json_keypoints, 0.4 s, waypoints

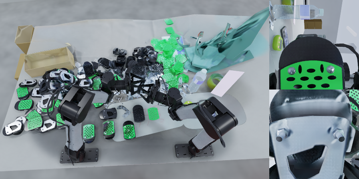R 302 -35 166, 47 88 -2, -2 -1 -100, 65. L 336 -41 168, 0 -100 1, 2 1 100, 90. Camera -103 11 924, 47 -1 -88, -4 -100 -1
{"right": {"points": [246.1, -140.9, 168.9, 303.0, -34.3, 209.0, 301.0, -35.3, 123.8]}, "left": {"points": [336.6, 79.2, 167.2, 337.5, -40.3, 223.4, 335.4, -41.2, 113.0]}}

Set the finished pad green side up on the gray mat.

{"right": {"points": [246.1, -141.1, 168.8, 302.7, -34.4, 202.0, 301.0, -35.3, 130.4]}, "left": {"points": [338.4, 70.9, 165.4, 343.6, -48.8, 220.3, 338.8, -49.3, 111.3]}}
